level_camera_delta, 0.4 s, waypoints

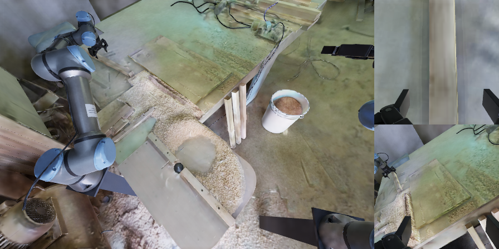R 415 342 444, -57 37 73, 80 44 40, 87. L -758 665 1075, -28 94 20, 59 1 81, 87. Camera 716, -10 86 50, 99 11 0

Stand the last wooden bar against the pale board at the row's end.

R516409480499505508501 L500500500500500500501
